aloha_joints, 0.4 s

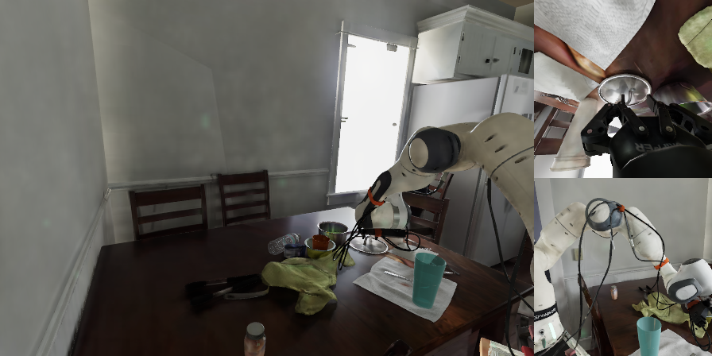R joints -40 51 -10 -97 11 177 6, 494 -614 84, 26 -44 -86, 87 50 0, 52. Camera 200 552 586, 59 -78 -21, -79 -61 3
[-0.705, 0.882, -0.174, -1.684, 0.191, 3.087, 0.099, 0.59]

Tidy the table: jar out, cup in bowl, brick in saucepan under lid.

[-0.741, 1.039, -0.172, -1.470, 0.187, 3.077, 0.099, 0.59]
